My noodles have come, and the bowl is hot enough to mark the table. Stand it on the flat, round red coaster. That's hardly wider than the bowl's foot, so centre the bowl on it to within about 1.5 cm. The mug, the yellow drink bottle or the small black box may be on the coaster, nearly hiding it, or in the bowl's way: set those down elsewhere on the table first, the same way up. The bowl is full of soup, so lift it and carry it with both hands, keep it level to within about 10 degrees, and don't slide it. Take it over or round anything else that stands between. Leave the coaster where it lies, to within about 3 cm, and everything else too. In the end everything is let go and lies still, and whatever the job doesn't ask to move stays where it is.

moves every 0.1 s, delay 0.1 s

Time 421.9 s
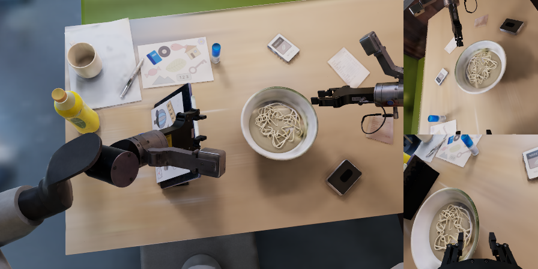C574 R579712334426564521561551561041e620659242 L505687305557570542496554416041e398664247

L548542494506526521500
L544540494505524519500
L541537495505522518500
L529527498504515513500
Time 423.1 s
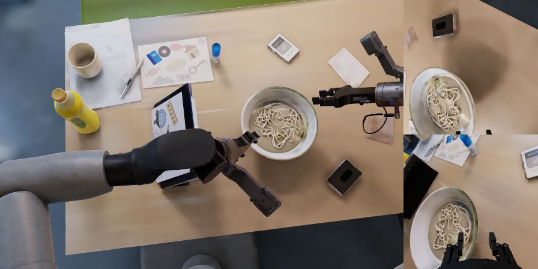C574 R579712334426564521561550561041e621657242 L531710300544586526439550439041e424655267

hold
hold
hold
Re504485502
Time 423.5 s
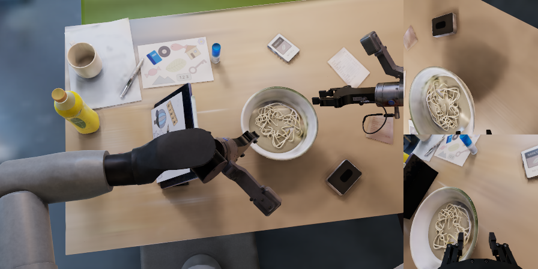C574 R579712334426564521561550561041e621656243 L530710301544586526439550439041e424655267

Re506471505
R504501500e505466507
R504498502e502465509
R507492507503502499500e501462509
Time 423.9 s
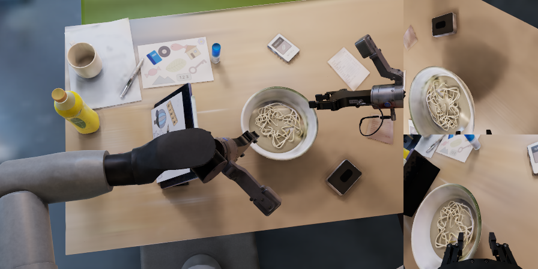C574 R577715332426565517560552561041e622648245 L530710301544586526439550439041e424655267

R509487512505504500500e499457511
R507483513505504502500e498457511
R509483513505505502500e498462509
R510483514505505502500e499467506
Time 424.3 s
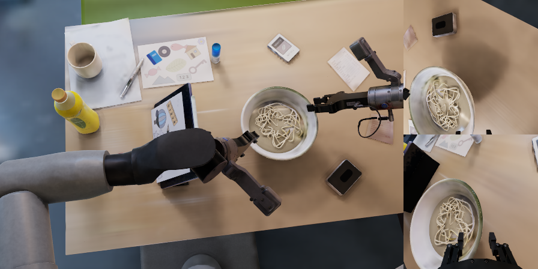C574 R576716331426566515559552561041e622643247 L530710301544586526439550439041e424655267

R512483514505506501500e500473503
R513483515506506501500
R512483515506506502500
R509484514505505503500e501487499
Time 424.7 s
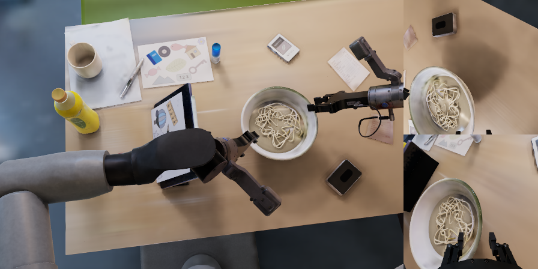C574 R577716331427567515560551562041e621638249 L530710301544586526439550439041e424655267

R508485513505505503500e501487499
R508484514505505503500
R508484514505506503500
R508485513505506503500
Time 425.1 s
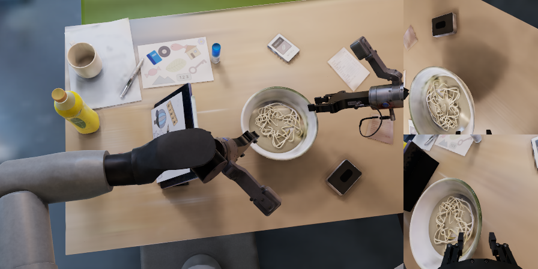C574 R578715332427567516560551562041e621637250 L530710301544586526439550439041e424655267

R505489509503504502500
R503494505
R502496503
R502498502
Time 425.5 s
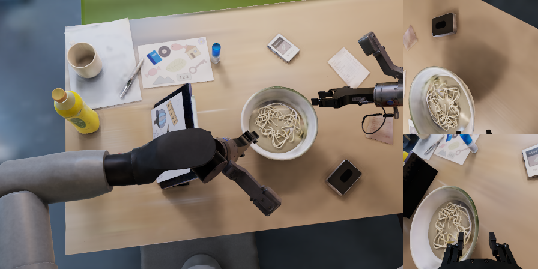C574 R579712334427565520561550561041e622635249 L530710301544586526439550439041e424655267

hold
hold
hold
hold
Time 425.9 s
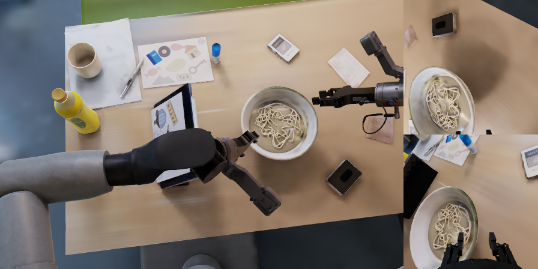C574 R579712334427564521561550561041e622635249 L530710301544586526439550439041e424655267

hold
R497503500500499499500 L502503501499501499500
R494506501499499499500 L504506502
R487511501497498498500 L508513502497502497500
R484516500496497496500 L512518502496503496500
R481518500497497497500 L511521504497502497500
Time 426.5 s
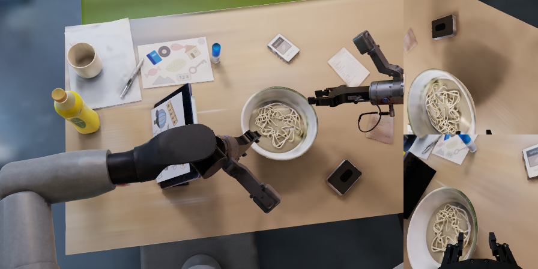C574 R576715335428567519562550561041e620635251 L533714302546585523438550439041e425657267

R482518501497498498500 L512520503498502498500
R486515500498498499500 L510517502
R489512500 L508513502
R493509500 L506509501
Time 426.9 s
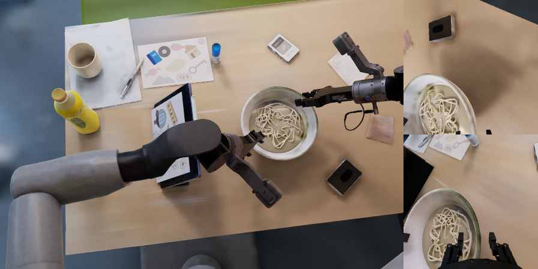C574 R570720336429569515561550561041e617637256 L537721303549585520438550439041e428661267

R495506499 L504506501
R497503500500500500460 L502503500500500499460
R498501500500500500460 L501501499500500499460
R498500499500500500473 L501500499499500499473
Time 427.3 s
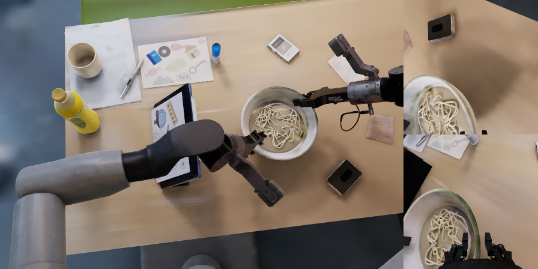C574 R569722336429569515561550561018e616638257 L538723304549585520439550439018e430662267

R498501499500500500492 L501500499499500500492
R499501499499500500492 L501500498500501500493
R499501499499500500492 L501500499500501500493
R499497499 L501497499
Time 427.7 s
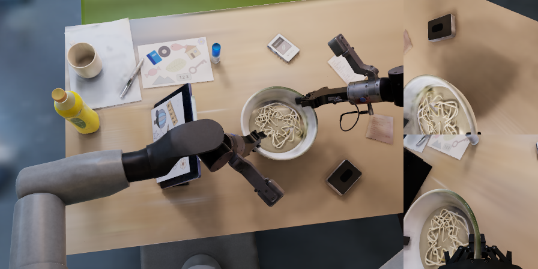C574 R568722336429569515562550561009e616637257 L538723304549585520439550439008e430662267

R499494499 L501494499
R499488500 L501487499
R499482502 L501482501
R500483502 L501483502
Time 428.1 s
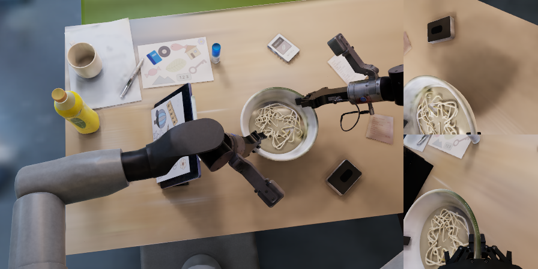C574 R568720336430570514562550560009e617637256 L537721303548585519438549439008e430661267

R500486502 L502486502
R500491502 L502491501
R500494502 L501494502
R500496502 L501496501
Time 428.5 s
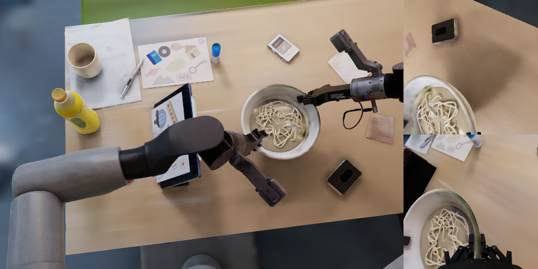C574 R568717336430570514562550561009e618635255 L538718303548585519438549439008e429659268

R500496502 L501496501
R500496502 L502496501
R500496502 L502496502
R500497502 L501497501
L501498501
hold
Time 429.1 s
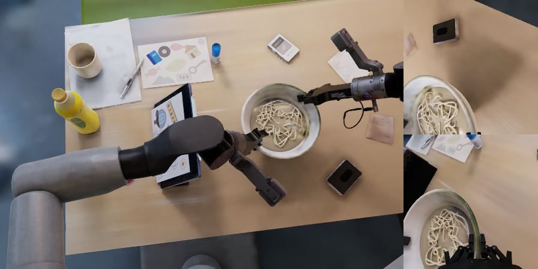C574 R568716336429569514562550561009e618635255 L538717303549585519438549439008e429659268

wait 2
R498497500 L500496500
R497493500 L498492500
R495485501 L496485501
R493480501 L494479501
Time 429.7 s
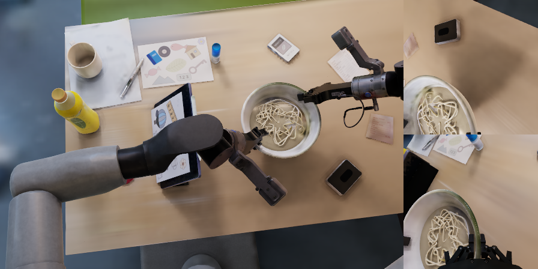C574 R568714336429569514562550560009e618634255 L537715303549585519438549439008e428658268

R488472502 L489472502500499499493
R484467502 L485467502
R479464504501498500492 L480464503
R475464504 L477464504
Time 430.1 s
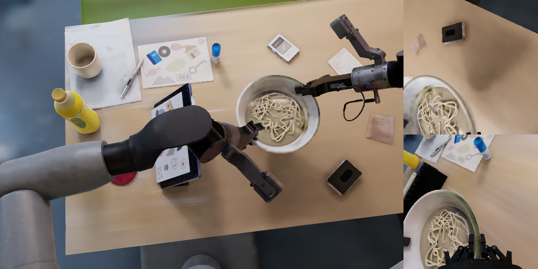C574 R563703337429569514561551560009e619631253 L532703304549585519439549438008e424653268

R470468504 L472468503501499501493
R468471503 L469471502
R465474501501498500492 L466474501501499500493
R463476501 L464476501e469477486
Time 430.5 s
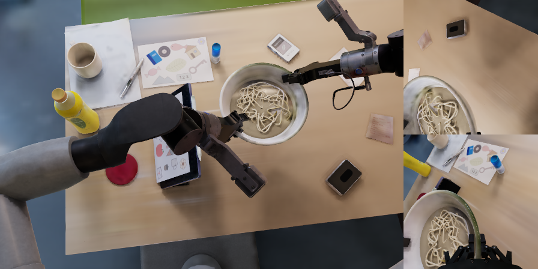C574 R551690339429569513561551561009e617628255 L521691305549585520439549438008e415646265

R460480500 L462479499500499500493e468476483
R459482499501498499492 L460482500
R459486496500497499492 L459486497501498501492
R458488495 L458487496
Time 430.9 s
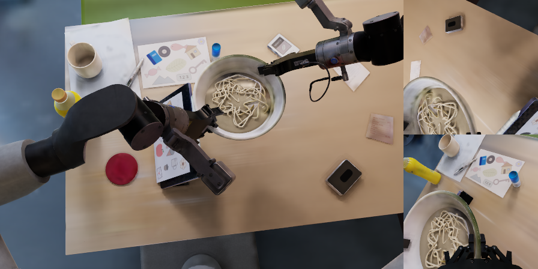C574 R535682339429569513560551562009e614625259 L506682305549585521440550437008e402640259

R457491494501498499492 L457490494e470487471
R457493493501497499492e484489514 L457493493500498500493e471487468
R457497490e483488514 L457496492
R458500489 L457499490
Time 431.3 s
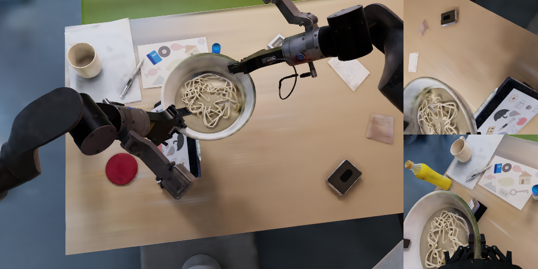C574 R517677338428569511558550564009e608623265 L489678303548585522442550436008e390636247

R458503486500498499492 L458501487500498500493
R458505485500497499492 L458503486
R459508484 L459507484499498500493
R460511482500498500492 L460509482e484496456
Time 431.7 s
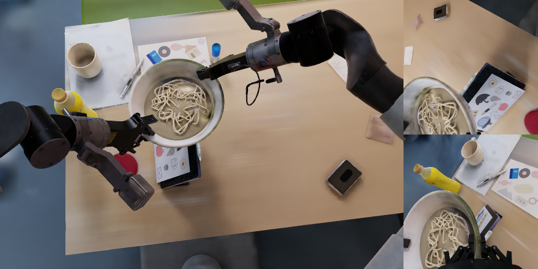C574 R500677334428569510557550565009e601620271 L472679298548585523443550435008e381636232

R461514480 L461512481499498500493e486497455
R462516480500498499492 L462514480500497501493
R464519480 L464518480
R466522479500498499492 L466520479
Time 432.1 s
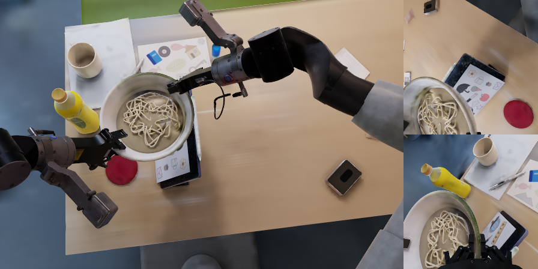C574 R483682327428569509556550566009e594621276 L456683291547585524444550434008e375636214

R468526478 L468524478499498500492
R470528477500498500492 L470526477
R473531478 L473529478
R475533479499498499492 L475531479498498499492
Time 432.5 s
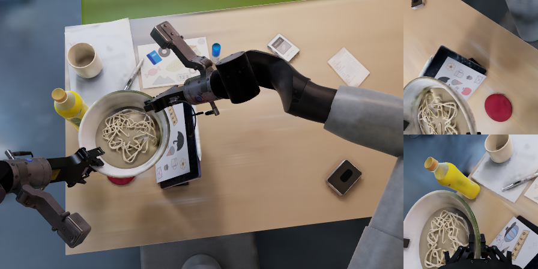C574 R470691320428568508555550567009e587625280 L444692284547585526444551434008e373635198

R479535480e483524508 L479533480498498499492
R482536482e486527506 L481534482
R486536485 L485534485
R488535487 L487534487
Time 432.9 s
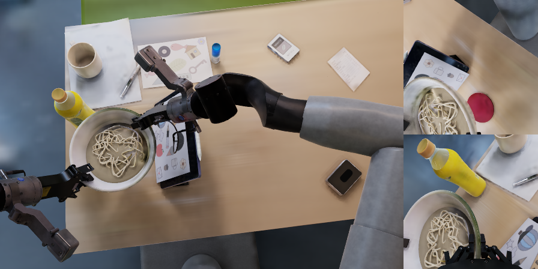C574 R461703314428569507554550568009e580633283 L435704278547585526445551433008e374634189

R492533490499499499492 L491532490
R495531491 L494530492
R497526494 L495525494
R498523494 L496522494
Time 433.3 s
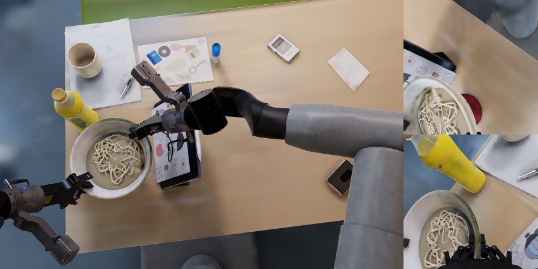C574 R458715312428569507554550568009e576639284 L432716275547584526446551433008e375634188

R499517496 L497516496
R500513496 L498512497
R500509497 L498508498
R500507497 L499506498
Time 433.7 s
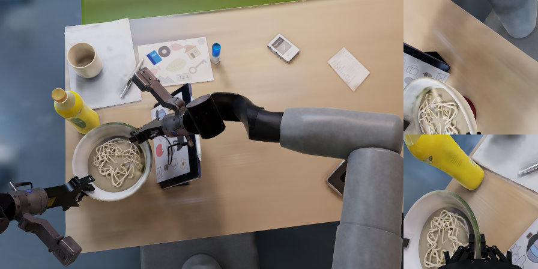C574 R457720311428569506554550568009e574642285 L432721274547585525446550433008e374634189

R500505498 L499504498
R500503498 L499503498
R500503498 L498503499
R501503498 L498503499
R501503498 L499503498
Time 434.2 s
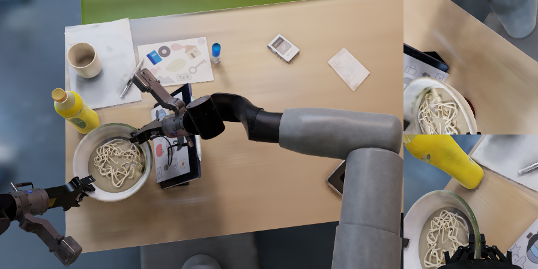C574 R457721311428569506554550568008e574642285 L432722274547585525446550433008e374634189

R500502498 L499502498
R500502498 L499502499
R500501498 L499501499
R500501498 L499501499
R500501499 L499501499
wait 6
R500501499500499500524 L499501499500499500524
R500501499500499500524 L499501499500499500524
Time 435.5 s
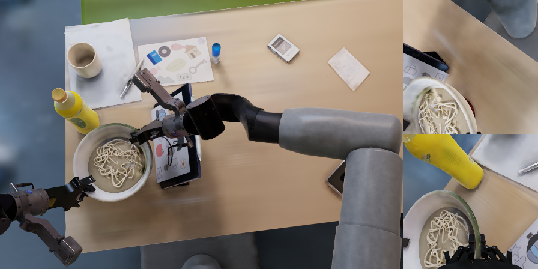C574 R457721310428569506554550568010e574642285 L432722274547585525446550432010e374634189

R501501500500500500519 L500499501500500500519
R501499503501501500505 L502498502501500500505
R501499503 L501498502
L501498501
